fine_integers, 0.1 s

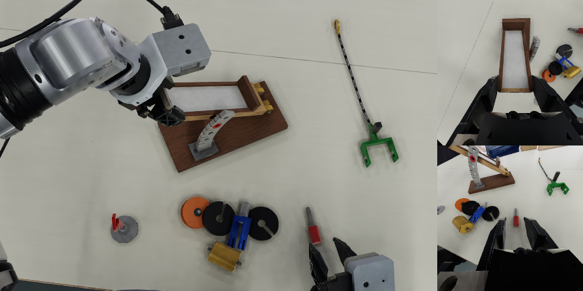R 169 -150 50, 81 35 -47, 33 -94 -13, 30. L 319 72 128, 18 -31 -93, -87 -50 0, 52. Camera 59 -22 681, 35 4 -94, 12 -99 0
16853,-15019,5023,-24528,-3240,-14369,2995,31873,7158,12777,25354,-14617,4666,5192

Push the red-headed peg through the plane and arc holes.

16765,-15208,4834,-24603,-3223,-14334,2980,31888,7153,12776,25355,-14618,4668,4128
